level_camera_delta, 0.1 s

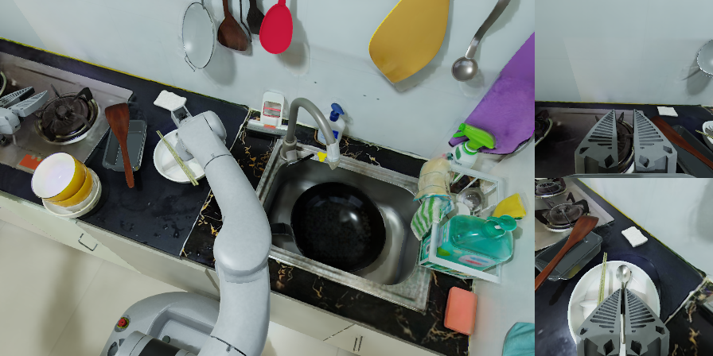R -246 933 602, -30 85 44, 82 0 57, 5. L -655 784 687, 28 38 88, 95 0 -30, 39. Camera 1157, -1 88 47, 100 1 0

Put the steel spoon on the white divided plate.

R500504498499500500495 L500500500500500500501
